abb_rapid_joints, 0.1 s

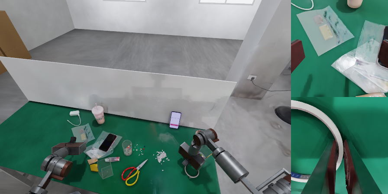R joints 129 -78 -128 -54 31 83 -106, 455 -275 13, 1 0 -100, 79 61 0, 7. L joints -80 -89 102 -101 16 45 -20, 545 433 133, 74 2 -67, 3 -100 0, 84. Torso joints 168. Base. Camera 59 -2 950, 75 0 -66, 0 -100 0
T_ROB_R: MoveAbsJ [129.1,-78.3,-127.8,-54.2,30.7,82.9,-106.1], vmax, fine, tool0;
T_ROB_R: g_MoveTo 7.1;
T_ROB_L: MoveAbsJ [-79.6,-88.8,102.2,-101.1,15.6,44.6,-20.0], vmax, fine, tool0;
T_ROB_L: g_MoveTo 84.0;
Set_torso [168.0];
Set_base [0.0,0.0,0.0];

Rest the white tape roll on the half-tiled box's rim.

T_ROB_R: MoveAbsJ [129.2,-78.4,-127.7,-53.9,30.8,82.9,-106.5], vmax, fine, tool0;
T_ROB_R: g_MoveTo 0.0;
